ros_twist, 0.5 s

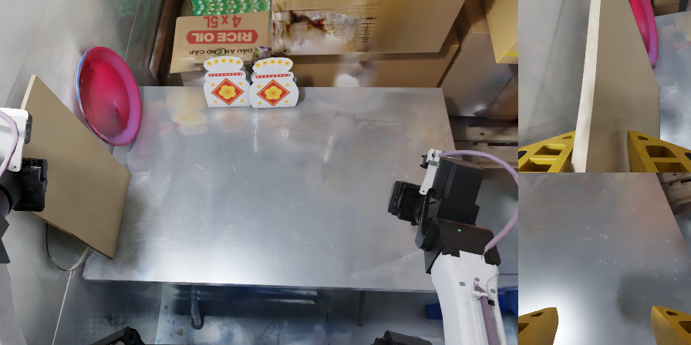R 290 -302 129, 61 -16 -77, -26 -97 0, 61. L 261 348 323, 71 27 -65, 8 -95 -32, 27. Camera -12 -27 825, 46 4 -89, 1 -100 -4

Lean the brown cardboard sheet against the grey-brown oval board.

right_twist: {linear: {x: 0.000, y: 0.000, z: 0.000}, angular: {x: 0.00, y: 0.00, z: 0.00}}
right_gripper: {position: 0.061}
left_twist: {linear: {x: 0.000, y: -0.002, z: 0.001}, angular: {x: 0.00, y: 0.00, z: 0.00}}
left_gripper: {position: 0.028}
